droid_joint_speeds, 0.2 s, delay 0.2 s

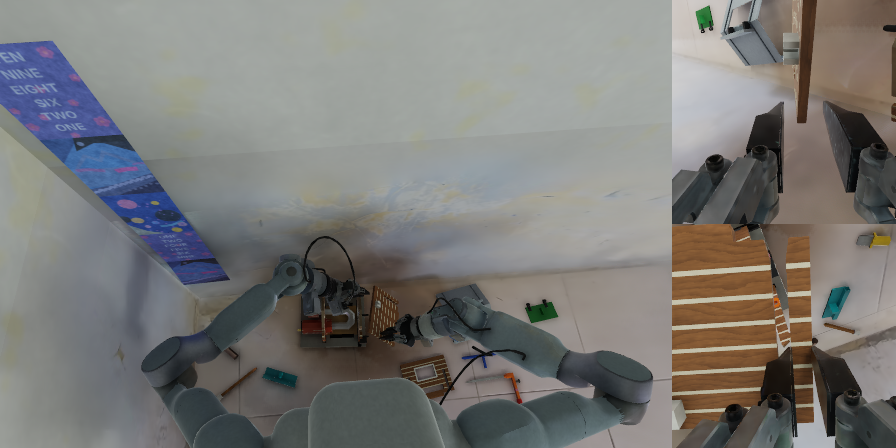R joints -27 21 -48 108 -139 16 33, 288 -115 231, 2 69 -72, -95 24 21, 13. L joints 20 -54 37 -92 44 -40 36, 413 -70 269, -1 -71 -71, 0 71 -71, 24. Camera 64 36 1572, 41 -3 -91, -8 -100 -1

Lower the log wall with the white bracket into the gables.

[0.03, 0.03, 0.00, -0.05, 0.00, -0.06, 0.09, 1.00, -0.01, 0.00, 0.01, 0.01, 0.00, -0.01, 0.00, 0.78]
